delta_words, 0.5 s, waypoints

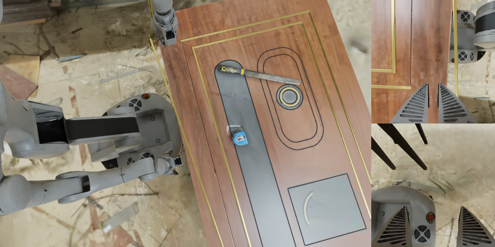R -66 1270 -24, 21 98 5, 25 0 -97, 119. L -81 955 521, 0 100 0, -96 0 -29, 22. Base. Camera 1003, 0 99 15, 100 0 0

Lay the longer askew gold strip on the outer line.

R right 0 tipaway 0 L left 64 down 8 away 13 tipnear 1 ccw 2 open 2 B500500500
